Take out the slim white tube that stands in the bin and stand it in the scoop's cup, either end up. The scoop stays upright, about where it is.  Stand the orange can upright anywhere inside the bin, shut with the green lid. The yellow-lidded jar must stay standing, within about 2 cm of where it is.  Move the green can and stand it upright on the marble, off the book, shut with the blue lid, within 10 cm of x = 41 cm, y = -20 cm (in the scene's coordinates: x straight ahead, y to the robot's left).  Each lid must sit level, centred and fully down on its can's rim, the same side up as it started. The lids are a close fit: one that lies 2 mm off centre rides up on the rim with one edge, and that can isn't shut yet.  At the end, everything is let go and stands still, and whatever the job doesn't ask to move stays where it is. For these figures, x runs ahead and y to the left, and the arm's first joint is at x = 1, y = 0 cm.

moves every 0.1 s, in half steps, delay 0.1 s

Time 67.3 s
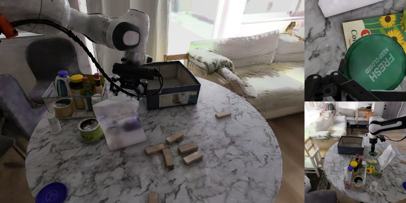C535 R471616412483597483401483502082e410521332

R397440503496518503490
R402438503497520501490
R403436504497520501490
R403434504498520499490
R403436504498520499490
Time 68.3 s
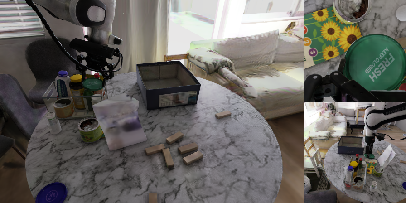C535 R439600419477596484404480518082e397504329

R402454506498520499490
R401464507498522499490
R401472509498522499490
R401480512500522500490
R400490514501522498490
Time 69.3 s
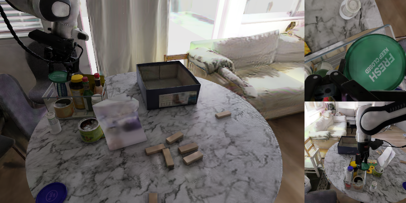C535 R404597427473595486408479534082e386496328

R463528501501510498490
R474518502501510498490
R485514503503510499490
R491514504504510497490
R493516505503508499490
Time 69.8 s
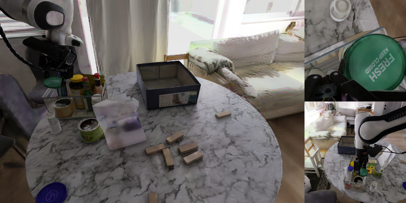C535 R398603427473595486409479535082e384496328

R493516505501508498490
R495516506501508498490
R494516508503508499490
R496516507503508499490
R496510507503508499490
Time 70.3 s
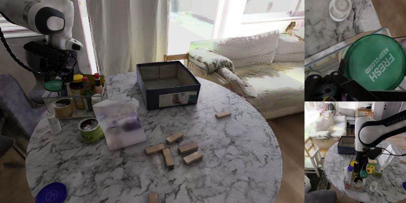C535 R398607426473595486409479535082e385497329

R496502507501508498490
R496498507502506496490
R496494507504506497490
R496494507504506497490
R497494505501508498490
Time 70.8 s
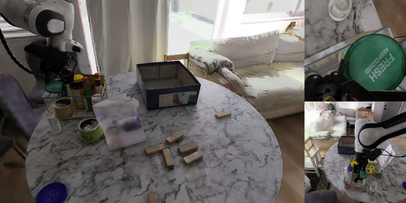C535 R398608427473595486409479535082e385497330

R496494503501506498490
R497494501
R501494498
R502494496
R503496495
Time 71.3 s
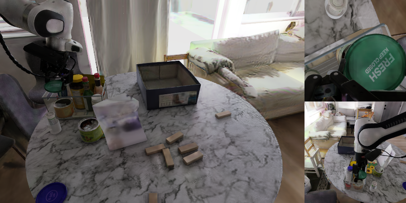C535 R397608428473595488410479538082e384497330

R503496495
hold
hold
hold
hold
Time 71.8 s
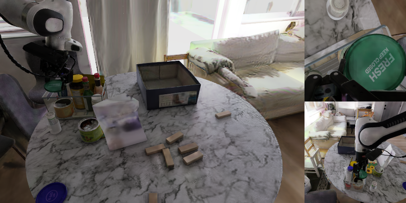C535 R397608427473596488410480538082e384496329

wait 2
R502516510
R504532518
R506546519
R508556520
R510562519
R510560519
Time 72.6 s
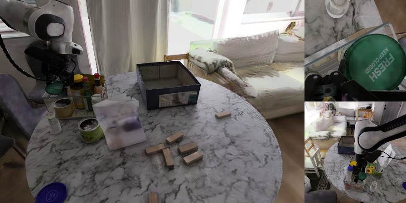C535 R398613428473596488410480539082e385498331

R510556519
R509552518
R509548518
R510544516
R510536516
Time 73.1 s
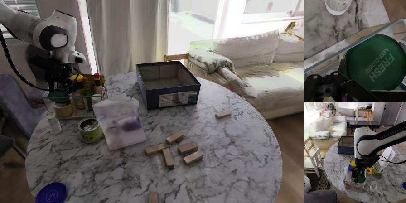C535 R398621428473595488411479540082e386501333

R511532514
R511528514
R509528514
R511528510
R511530508
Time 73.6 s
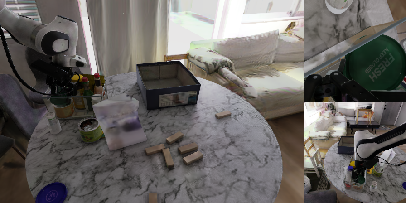C535 R398625428473595488411479540082e387503335

R511526508
R511520510
R509516509
R509512509
R509512509
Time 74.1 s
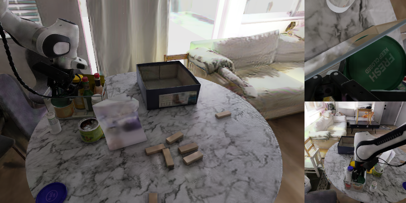C535 R398627428473595488411479540082e387504335

R509512509
R509512509
R507510508
R504506505
hold
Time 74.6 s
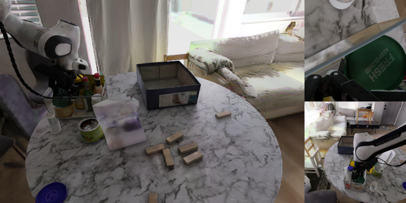C535 R399628429473596488410479538082e388506336

hold
R496494498
R497496496
R496496495
R496496495
R496496495
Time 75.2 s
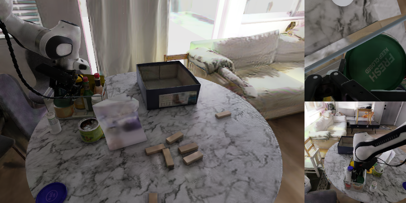C535 R400629430473596488410480538082e388506337

R497496496
R496496498
R498496499
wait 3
R498498499
R496496500
R493496501
R491496500
R493496501
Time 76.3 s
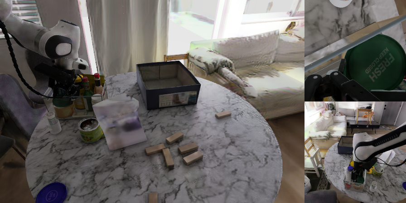C535 R399628430473595488409479537082e388506337

R494498499
R496498498
hold
R498498499498502499514
R498498499500502500506
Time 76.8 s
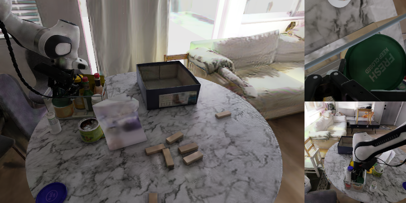C535 R398628430473595488409479537082e388506337

R498498499500502500506
hold
hold
hold
hold
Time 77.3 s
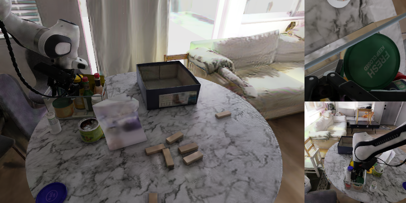C535 R398628430473595488410479538088e388506337

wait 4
R496502498
R496502500
R493502501
R494502503
R494502503
R497502505
R503492504
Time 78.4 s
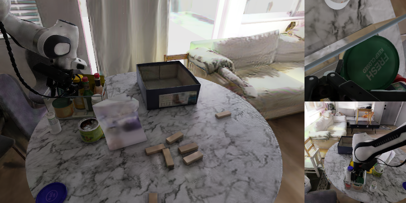C535 R397628430473595487410479537088e387506337

R509482505
R511472501
R512464495
R512454490
R512450486
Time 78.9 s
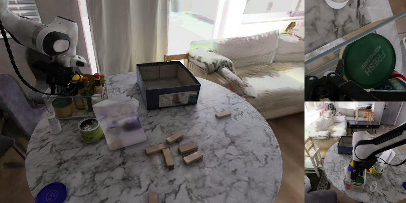C535 R398624430473596488409480537088e387504335

R509440487
R508432489
R505430496
R504432500
R504454502
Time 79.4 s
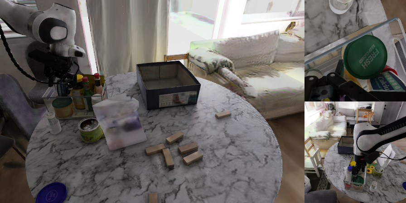C535 R399613429474596487409480537088e385500332

R503474504
R503492506
R503500506
R503502508
R502502510
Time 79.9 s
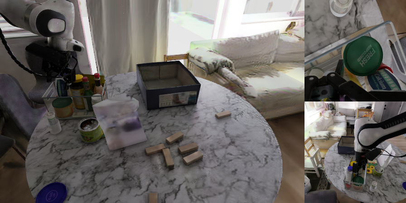C535 R399608428474596487410480538088e385498330

R500502509
R498504508
R499504506
R500504504
hold
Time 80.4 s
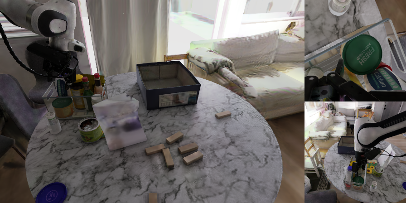C535 R399609429473595488410479538088e385498331

hold
hold
hold
hold
R515494481500510496460
R530492464499518493460
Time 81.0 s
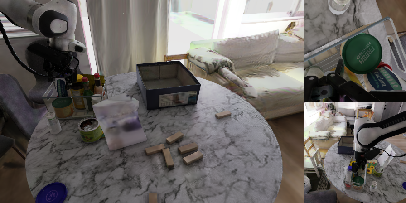C535 R400609429473595488410479538085e386498330

R545490444498534490460
R554488431498544486460
R555490425500550482463
R552492421499554481473
R549498419499554481482
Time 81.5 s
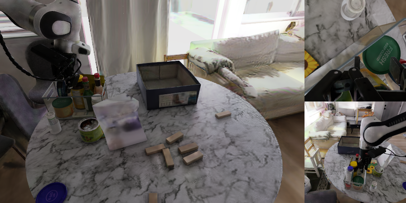C535 R409609422475596491418484555041e386495326

R548500417501556480492
R550504418501556480500
R548506417501556480500
R550510418501556480500
R549512419501554480500
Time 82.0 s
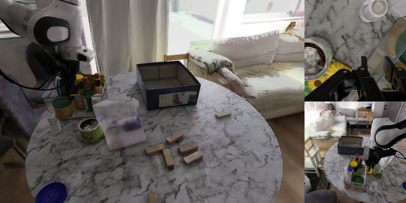C535 R419610410482598496438492578028e384489319

R550516418499554479500
R551516419499554479500
R553518419499554479500
R553518419499552479500
R537510438500538482500
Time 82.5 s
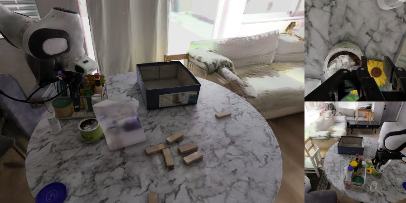C535 R430616397490599499470498595028e383486314

R534508443499532484500
R530504450499530484500
R530504450499530484500
R524502458500524487500
R519500463502516488500
